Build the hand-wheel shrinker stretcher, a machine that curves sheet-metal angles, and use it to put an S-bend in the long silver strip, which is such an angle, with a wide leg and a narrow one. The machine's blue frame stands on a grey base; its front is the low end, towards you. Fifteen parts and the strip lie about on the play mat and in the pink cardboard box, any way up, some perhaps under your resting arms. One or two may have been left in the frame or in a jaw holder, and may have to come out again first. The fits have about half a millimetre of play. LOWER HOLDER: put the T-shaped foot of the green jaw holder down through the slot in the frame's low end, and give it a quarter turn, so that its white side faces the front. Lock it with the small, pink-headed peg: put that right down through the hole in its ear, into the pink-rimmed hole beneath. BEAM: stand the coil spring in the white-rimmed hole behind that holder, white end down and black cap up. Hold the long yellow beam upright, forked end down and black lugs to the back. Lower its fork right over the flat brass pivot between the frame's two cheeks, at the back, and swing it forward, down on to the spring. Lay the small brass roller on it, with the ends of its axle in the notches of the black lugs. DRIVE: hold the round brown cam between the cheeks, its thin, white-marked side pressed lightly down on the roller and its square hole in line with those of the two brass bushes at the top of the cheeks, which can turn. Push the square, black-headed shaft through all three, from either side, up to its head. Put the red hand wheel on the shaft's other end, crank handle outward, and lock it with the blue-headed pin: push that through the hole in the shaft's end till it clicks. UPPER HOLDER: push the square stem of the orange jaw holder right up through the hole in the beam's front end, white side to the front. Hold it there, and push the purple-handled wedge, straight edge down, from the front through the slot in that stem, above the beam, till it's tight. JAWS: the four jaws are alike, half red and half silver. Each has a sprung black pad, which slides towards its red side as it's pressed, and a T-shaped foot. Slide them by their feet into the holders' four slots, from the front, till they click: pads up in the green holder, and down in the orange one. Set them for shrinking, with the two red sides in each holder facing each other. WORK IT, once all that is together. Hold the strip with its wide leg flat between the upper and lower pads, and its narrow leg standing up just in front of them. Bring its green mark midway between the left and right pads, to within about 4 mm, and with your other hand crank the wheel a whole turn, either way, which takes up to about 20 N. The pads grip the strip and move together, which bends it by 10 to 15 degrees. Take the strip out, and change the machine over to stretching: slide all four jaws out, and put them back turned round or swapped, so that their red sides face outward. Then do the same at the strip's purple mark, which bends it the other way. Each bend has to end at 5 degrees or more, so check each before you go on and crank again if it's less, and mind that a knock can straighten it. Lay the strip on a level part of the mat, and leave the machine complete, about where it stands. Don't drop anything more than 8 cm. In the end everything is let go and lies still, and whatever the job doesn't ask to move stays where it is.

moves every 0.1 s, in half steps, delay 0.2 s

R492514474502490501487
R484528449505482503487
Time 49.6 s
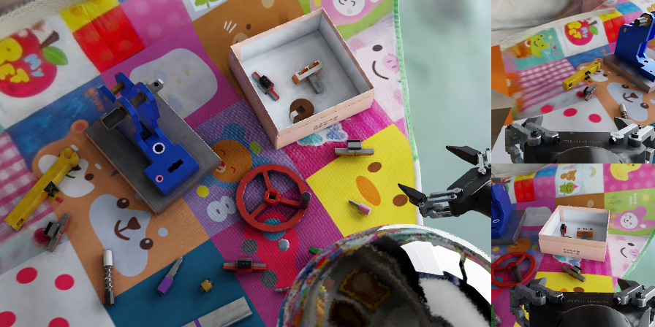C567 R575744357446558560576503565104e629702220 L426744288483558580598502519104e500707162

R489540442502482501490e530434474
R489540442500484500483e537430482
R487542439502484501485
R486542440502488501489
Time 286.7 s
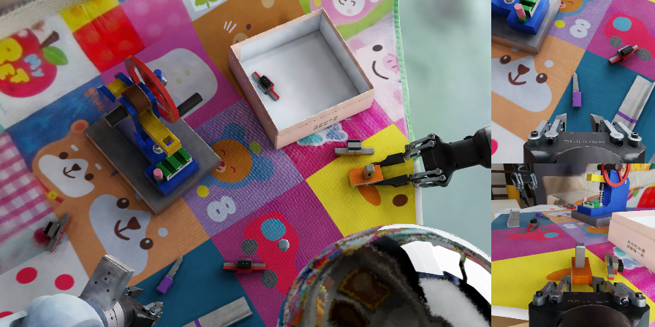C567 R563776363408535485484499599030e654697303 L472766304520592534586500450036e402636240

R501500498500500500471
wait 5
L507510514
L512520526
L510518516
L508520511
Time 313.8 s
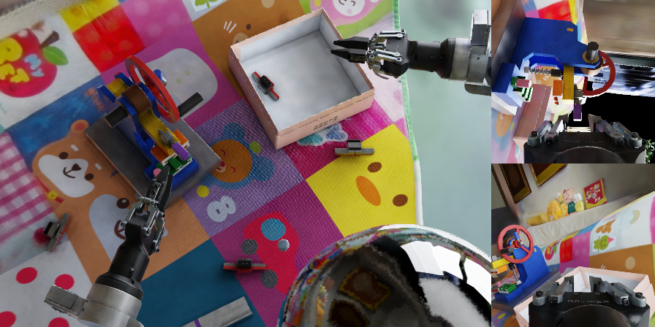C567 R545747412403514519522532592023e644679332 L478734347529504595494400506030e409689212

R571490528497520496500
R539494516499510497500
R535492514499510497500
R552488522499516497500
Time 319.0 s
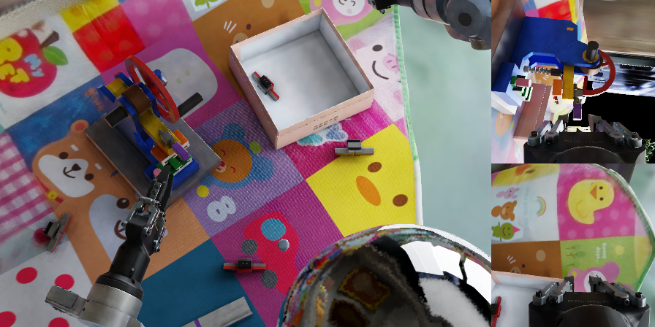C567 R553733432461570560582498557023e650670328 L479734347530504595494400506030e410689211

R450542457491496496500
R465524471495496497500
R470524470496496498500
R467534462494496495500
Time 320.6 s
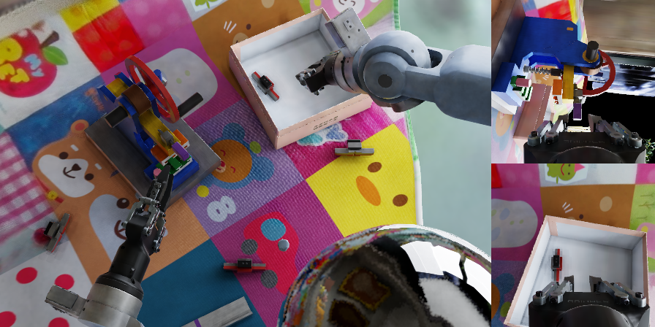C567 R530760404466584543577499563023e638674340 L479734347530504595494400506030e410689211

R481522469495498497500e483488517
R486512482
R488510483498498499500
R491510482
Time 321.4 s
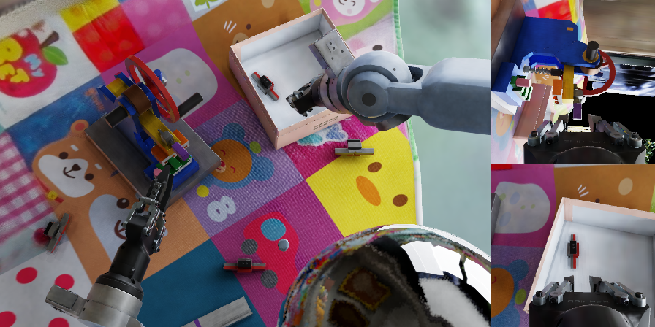C567 R527767396468586539577500564023e634673344 L479734347530504595494400506030e410689211

R495508491
R496506494e492488507
R495502496e494488508
R494496499
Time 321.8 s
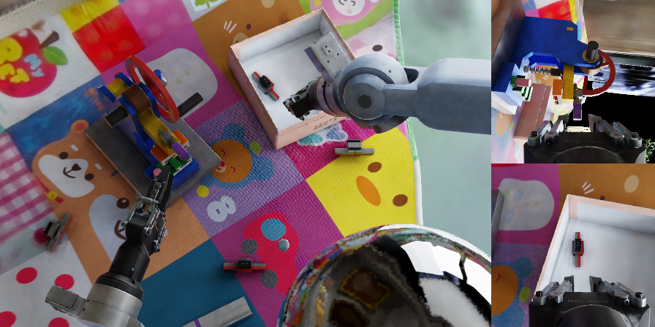C567 R526768395468587538576500565023e633672345 L479734347530504595494400506030e410689211

R495496497
R496498498
R496498498
R496498498
R496498498
R496498498
R496498498
hold
R486506511
R475514521497500501500
R484510521
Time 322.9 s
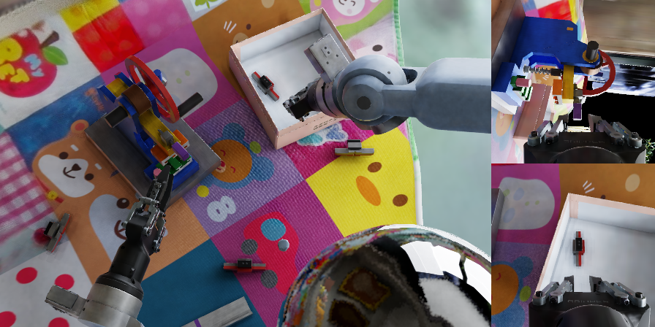C567 R525768395467587538576500565023e632671346 L479734347530504595494400506030e410689211

R493512521
R489516519e476488518
R486518516e474486519
R496512514
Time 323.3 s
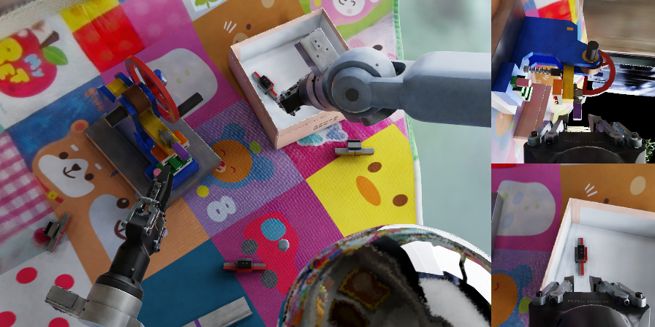C567 R521771399467587537576502565023e628672348 L479734347530504595494400506030e410689211

R498510510
R497512507
R495514506
R497514505e487488509
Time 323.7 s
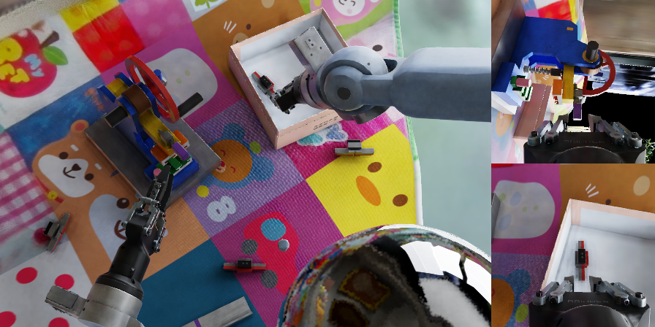C567 R520773401467587537576501565023e625671351 L479734347530504595494400506030e410689211

R499512506e486484511
R498508508
R499508506
R498506504
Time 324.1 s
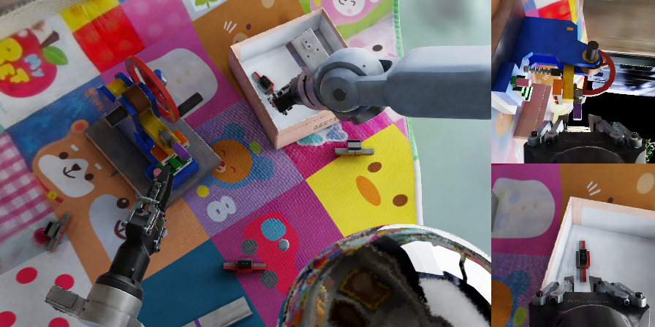C567 R519775402467587537576501565023e623670352 L479734347530504595494400506030e410689211

R501504503
R500504500
R500504500498498499477
R502504501498498499477
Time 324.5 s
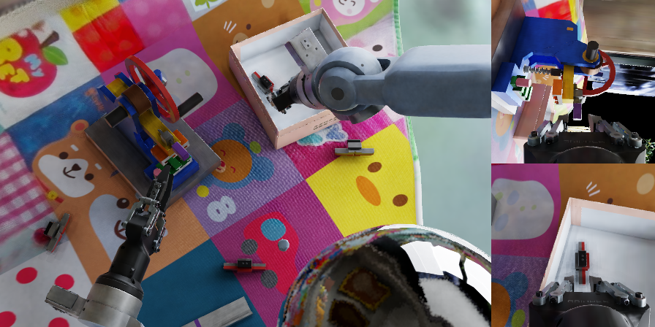C567 R519775402467587537576501565023e622670352 L479734347530504595494400506030e410689211

R503502504500500500486
R502502501503500499491
R502502501501500498491
R502500501500500500491
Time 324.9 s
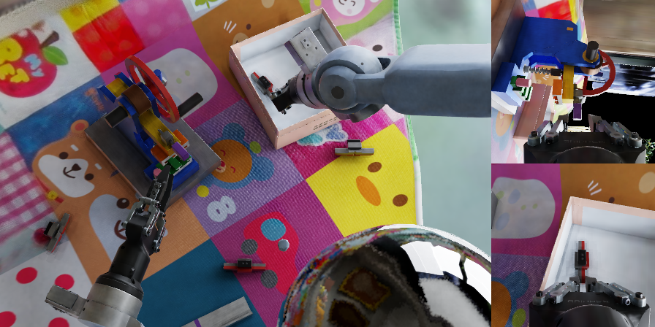C567 R519776402467587536576502565010e622670352 L479734347530504595494400506030e410689211

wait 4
R502496501 L487486476
R502492501 L475470455
R500492500 L476476462
R497480501 L478474461
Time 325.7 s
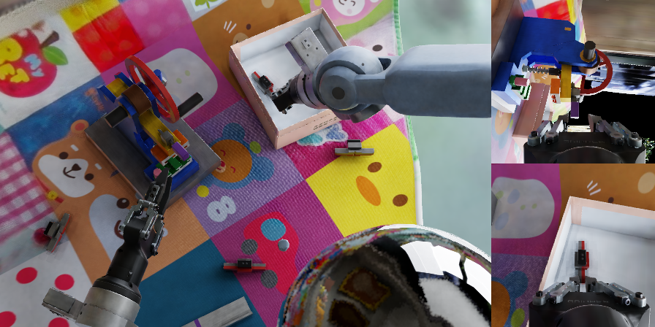C567 R520775402467587536576502565010e622669352 L476732343530504595495400506030e409685208

R499468502e500474504 L473468450
R496470503e497472505 L477476460
R496454503 L479474459
R500438500 L471466449
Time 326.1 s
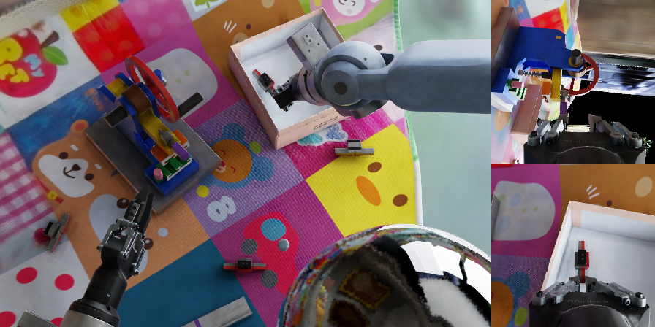C567 R519771402466587536576502565010e623666352 L472726335530504595495400506030e407672201

R496418505 L476480462
R495418502 L493496486
R496434500
R488442483
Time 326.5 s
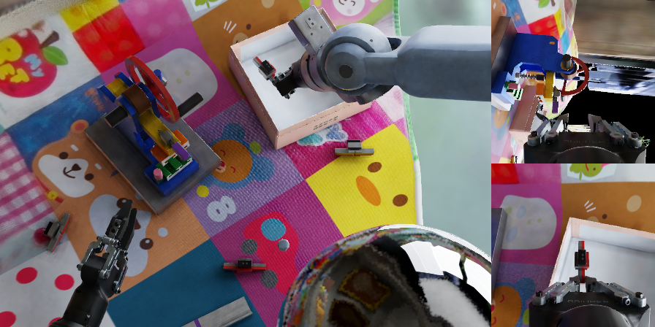C567 R520758402467587536576502565010e625661352 L469722329530504595495400506030e407663197

R482444463e499462502
R477446459e496460503
R476464451
R471482438503496499491
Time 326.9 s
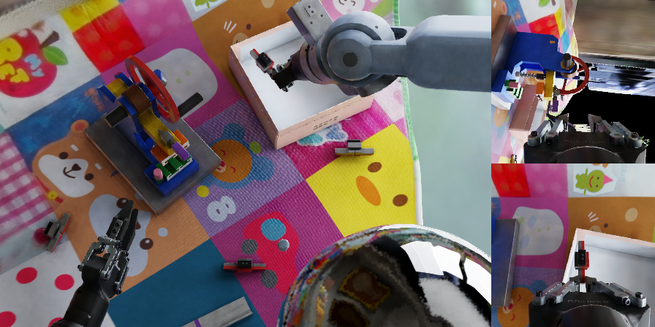C567 R517748396467587536576502565010e626656351 L469722329530504595494400506030e407663197

R468492428
R469496430
R469500430
R469502430500496500491
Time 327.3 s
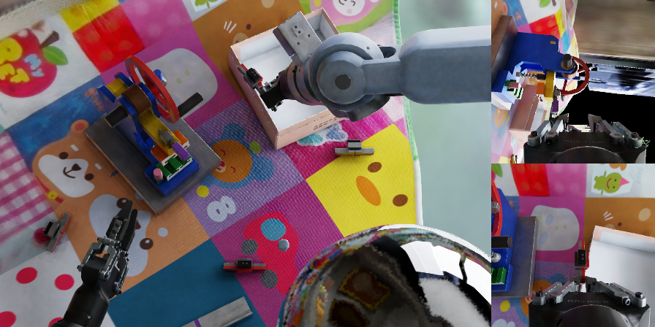C567 R512745385467587537576501565010e623654353 L468722329530504595494400506030e407663197

R467506429e466502517
R469510430
R470512431498496499491
R469516433
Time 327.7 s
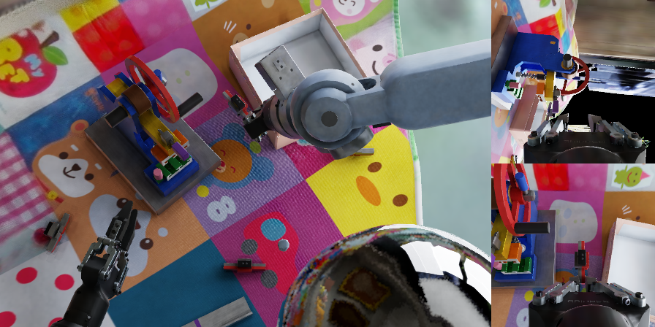C567 R506746372466587537575501566010e617656356 L468722329530504595494400506030e407663197

R469520433
R469520433500496500491
R470524437
R468526441
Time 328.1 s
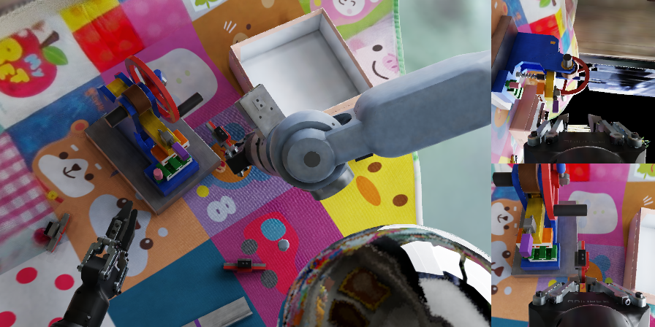C567 R500750359466587536574501567010e607659360 L468722329530504595494400506030e407663197

R471526444
R481516465
R483518479501496498491
R482520487
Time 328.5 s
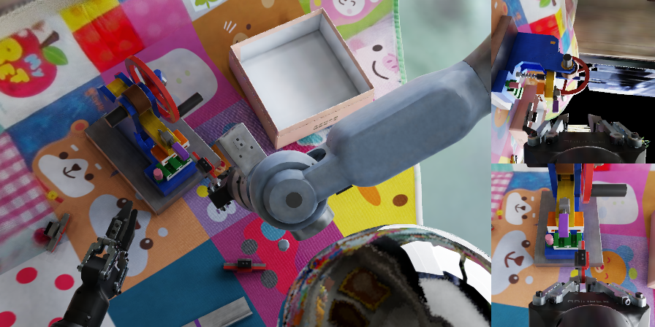C567 R494755349465587535573502568010e597663362 L468722329530504595494400506030e407663197

R483522490
R487518494
R491516496
R491512496
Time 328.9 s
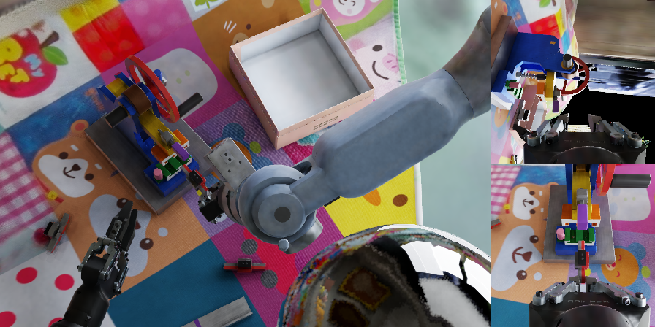C567 R491758346465587535572501569010e592666362 L468722329530504595494400506030e407663197

R492510498
R492508498e481490502
R493510497e479488503
R491508496
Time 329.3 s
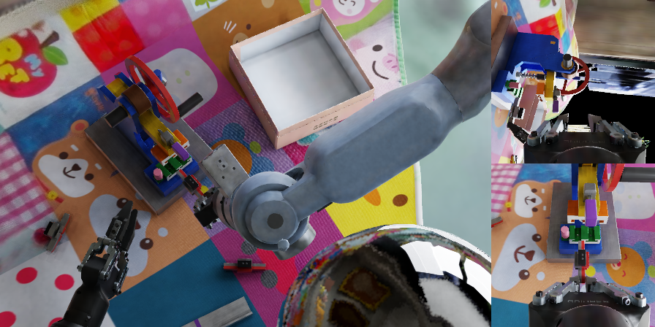C567 R490761345466587535573501569010e589667362 L468722329530504595494400506030e407663197

R494506499
hold
hold
hold
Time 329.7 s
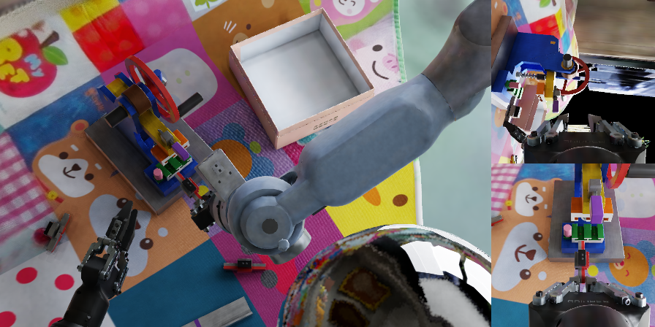C567 R489762345466587536573500569010e587666363 L468722329530504595494400506030e407663197

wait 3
R500498500500498500491
R500498500499498497491
R500498504
R497498507
R494498508e490484502
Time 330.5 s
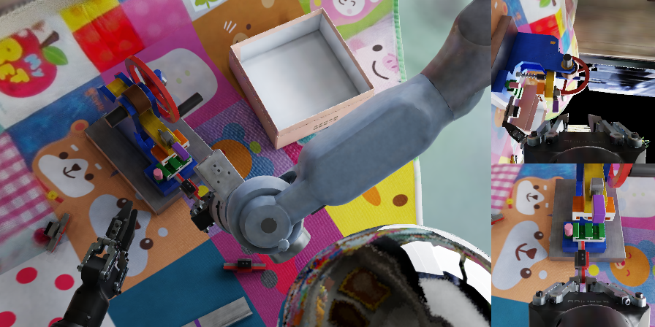C567 R489762345466587535572500570010e586666363 L468722329530504595494400506030e407663197

R491498509e488482503
R491496514
R493498510
R496500505
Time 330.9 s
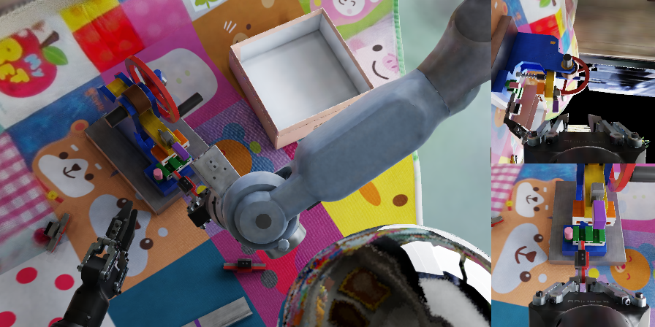C567 R487762346466587535572500569010e585664363 L468722329530504595494400506030e407663197

hold
hold
hold
R495500506
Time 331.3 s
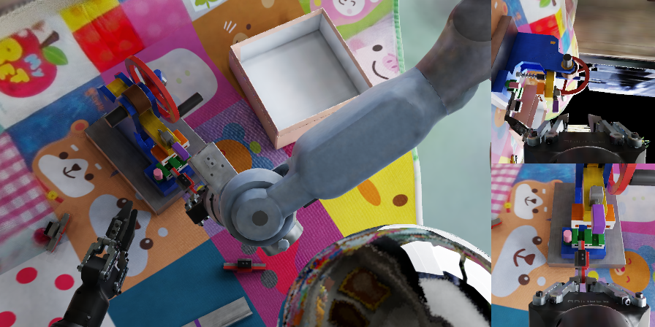C567 R487762347466587535572500569010e584664363 L468722329530504595494400506030e407663197

R488500512
R487500514
R494500508
R495500506
R494502508
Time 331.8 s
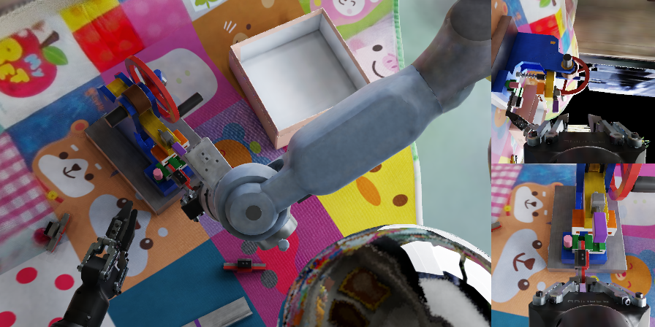C567 R485762349466587535572500570010e583664363 L468722329530504595494400506030e407663197

R490502511
R493502510
R494502508
R498502504
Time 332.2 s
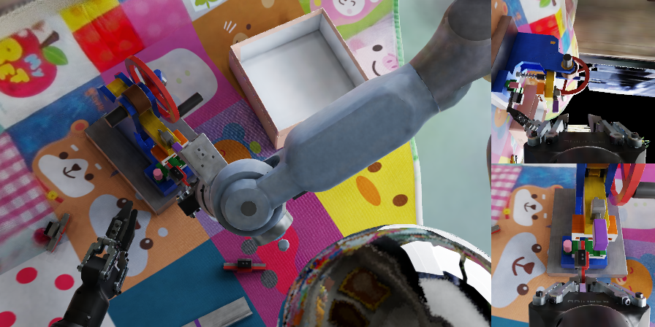C567 R483762351466587535572500570010e583664363 L468722329530504595494400506030e407663197

hold
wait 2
R496502505
R490500511
R490500511
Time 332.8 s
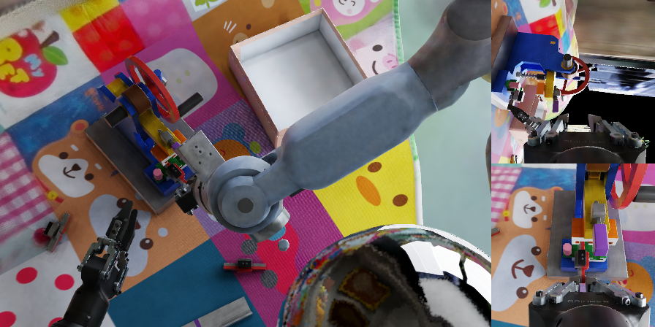C567 R482762351466587535572500570010e582664363 L468722329530504595494400506030e407663197

R491500509
R491500509
R491500509
R494500508
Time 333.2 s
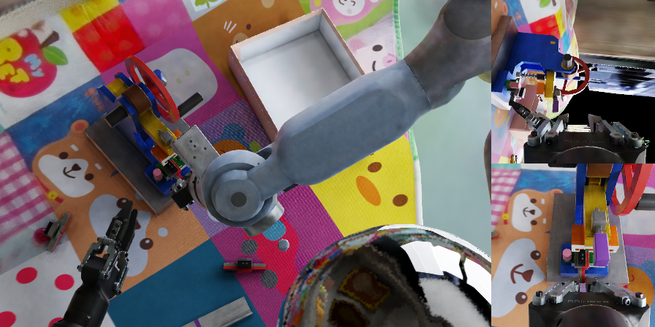C567 R480762353466587535572500570010e581663363 L468722329530504595494400506030e407663197

R494498508
R494498508
R497498505
R498498504
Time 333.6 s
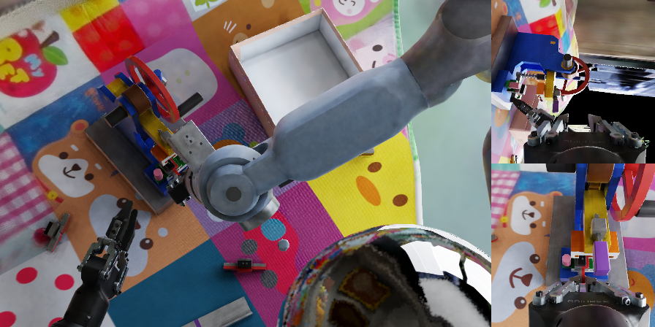C567 R479762355466588535572500570010e581663363 L468722329530504595494400506030e407663197

R498498504
R498498504
R498498504
R496498503
R496498503
R498498504
R498498504
R498498504
R496498503
R496498503
R498498504
R499500502 L490508498497508512500
R498500499 L482516496494516526500
R498500499502500501514 L470518499497516534500
R500500500502500501508 L471516500497516534500
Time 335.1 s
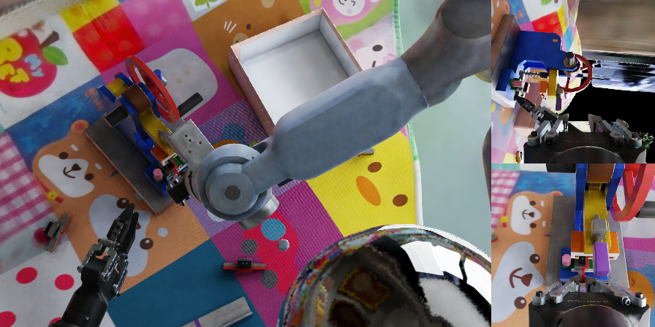C567 R479762355467588535572500570010e581663363 L468724328535509593503400509031e407660196

R501500498500500500505 L469522496496518533500
R503500495 L466520497497518534500
R506492492 L461526499497516536500
R510484489 L460526497496516533500
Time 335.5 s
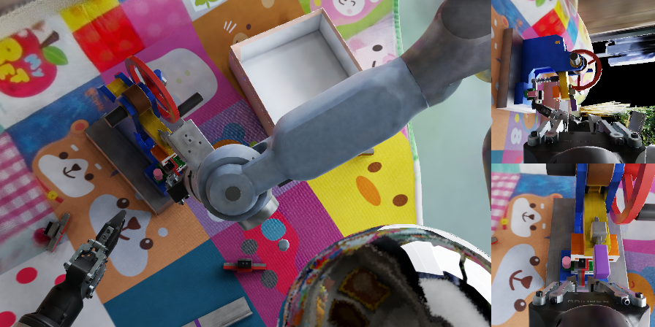C567 R479762355466587535572500569017e581663363 L463728326543521588527404510031e408655195

R518462480 L458528496496518533500
R524446472 L455530497496518533500
R515460476 L453530498497516534500
R509488486 L451532497497516534500
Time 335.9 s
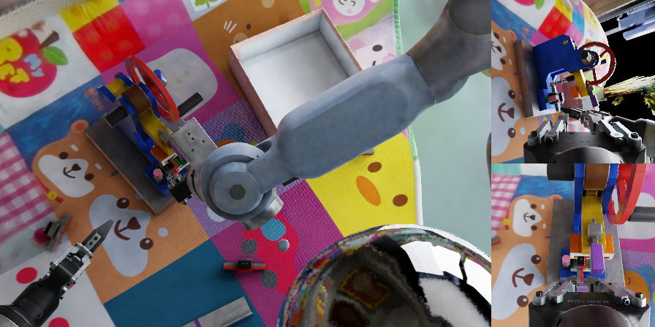C567 R481755353466587535572500569017e582661363 L457735325548535580549413508031e408653194

R507502494 L451534497496516533500
R506502496 L450532499496516533500
R506502496 L454532499496518533500
R506504496 L454534499496518533500
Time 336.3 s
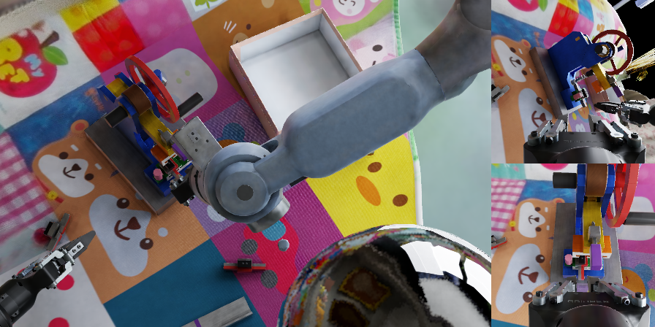C567 R482753352466587535572500570017e584659363 L448742323548549573569428503031e408654194

R506504496 L454534499497518534500
R504502495e496486500 L456532499498516532500
R504502495e494486499 L458532500496516531500
R503500495 L459532498496518533500
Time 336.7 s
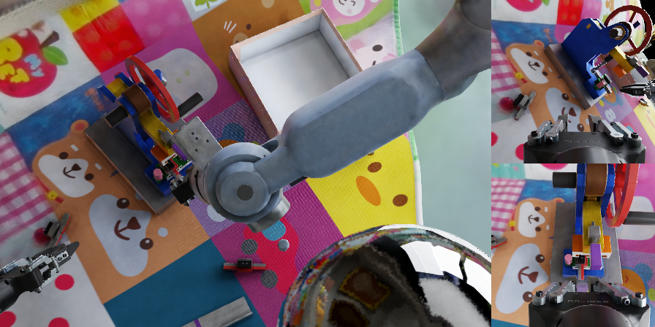C567 R482753352466587535572500569017e584658363 L440750321544563565584446495031e408656195

R503502495 L460530501496518533500
R501502494 L463528503496518531500
R503502495 L467526505496518531500
R503502495 L470526504496516531500
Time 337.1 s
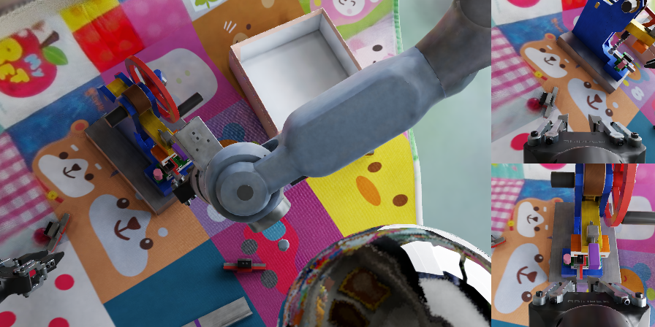C567 R482753352466587536572500569017e583657363 L432757319536575556593467484031e407659197

R503502495 L482514505500510520500
R503502495 L489512504499510517500
R503502495e494488499 L486516502498514523500
R502502496e493488501 L491512505498512519500
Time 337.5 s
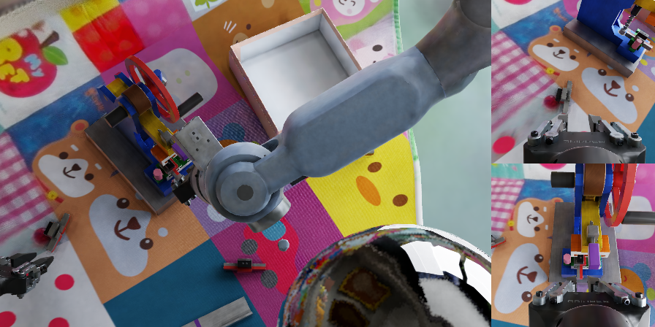C567 R482753352466587535572500569017e583656363 L427762319527582551596483476031e406662199

L494510504499508513500
L493510506499506511500
L496512505499506511500
L496510505500506509500
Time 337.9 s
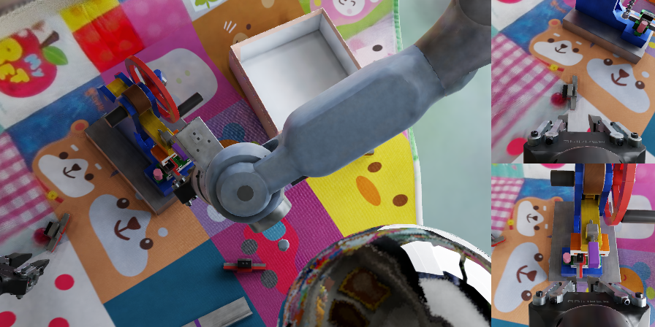C567 R482753352466587535572500569017e583655363 L425765319521585548595493470031e406664200

L496510505498506508500
L496512505498504508500
L496508505499504506500
L496504503
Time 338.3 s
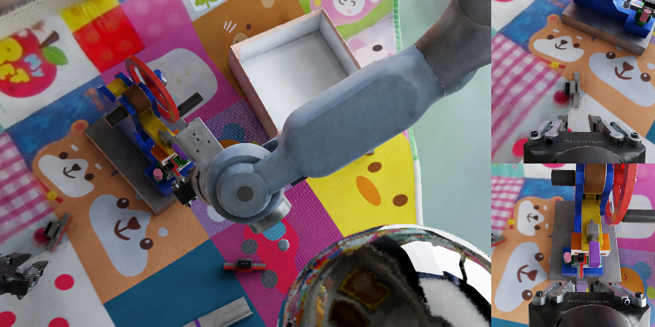C567 R482753351466587535572500569017e582655363 L425767320518586547594499467031e406665201

hold
hold
hold
hold
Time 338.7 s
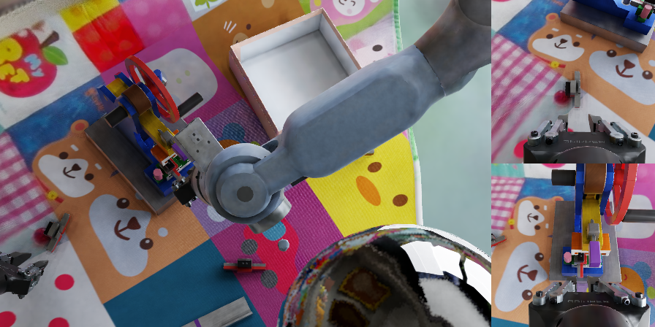C567 R482753351466587535572500569017e582655363 L424767320517587546594500466031e406666202

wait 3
L505510513
L510518527
L509512519
L504514515
